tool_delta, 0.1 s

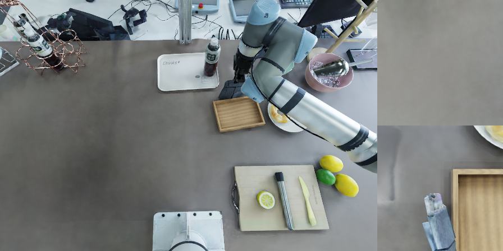R 204 665 463, 0 100 -1, 17 -1 -99, 9. L -846 582 271, -11 99 -1, 99 11 1, 88. Camera 810, 0 93 36, 100 0 0

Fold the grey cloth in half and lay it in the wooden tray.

R501560515500500500491
